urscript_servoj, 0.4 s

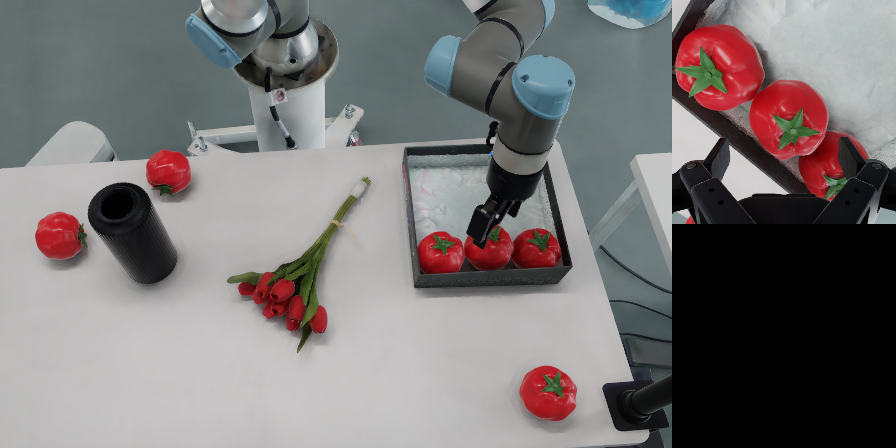R joints 166 -110 -102 -52 83 185, 303 550 102, 15 7 -99, -93 35 -12, 88. Camera 834 496 973, -44 -19 -88, -41 91 1
servoj([2.9042, -1.9167, -1.7829, -0.9087, 1.4469, 3.2231])
rq_move(0)

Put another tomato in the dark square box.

servoj([2.8708, -1.9942, -1.6651, -0.9349, 1.4800, 3.1483])
